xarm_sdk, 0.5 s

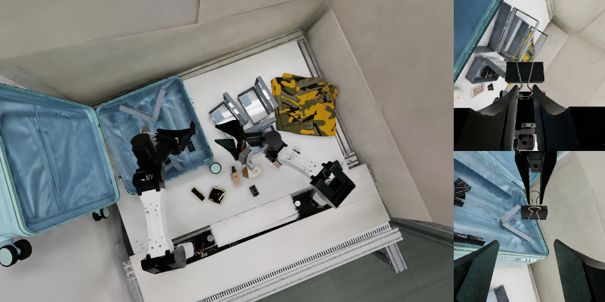R 404 12 236, 27 95 13, 55 -27 79, 74. L 451 119 259, 54 -60 -59, 54 -29 79, 19. Camera 278 28 1061, 7 -3 -100, -36 -93 0
right.set_servo_cartesian([403.6, 12.2, 235.9, 80.5, -36.6, 169.9])
right.set_gripper_position(656)
left.set_servo_cartesian([451.2, 119.0, 259.0, 126.9, 9.6, 48.9])
left.set_gripper_position(170)

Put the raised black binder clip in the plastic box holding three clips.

right.set_servo_cartesian([403.4, 16.0, 254.4, 78.1, -35.6, 172.2])
right.set_gripper_position(658)
left.set_servo_cartesian([450.0, 110.2, 256.7, 125.9, 10.8, 46.8])
left.set_gripper_position(51)
